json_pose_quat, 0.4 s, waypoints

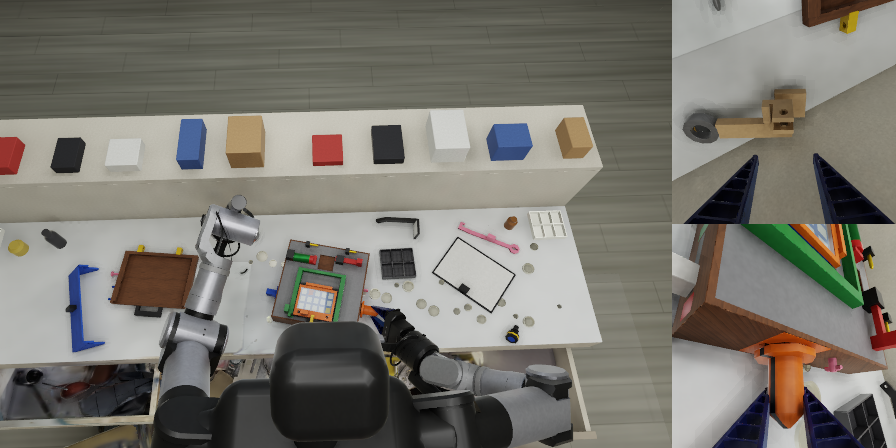R 323 -154 31, 65 56 -51, 69 -15 71, 26. L 563 275 128, 34 31 -89, 22 89 40, 46. Camera -1 -26 1341, 42 -2 -91, -4 -100 1
{"right": {"position": [0.323, -0.154, 0.031], "rotation": [0.066, 0.580, 0.648, 0.488], "gripper": 0.026}, "left": {"position": [0.563, 0.275, 0.128], "rotation": [0.151, 0.142, 0.961, 0.185], "gripper": 0.046}}

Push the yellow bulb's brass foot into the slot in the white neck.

{"right": {"position": [0.324, -0.151, 0.030], "rotation": [0.065, 0.581, 0.648, 0.488], "gripper": 0.022}, "left": {"gripper": 0.047}}
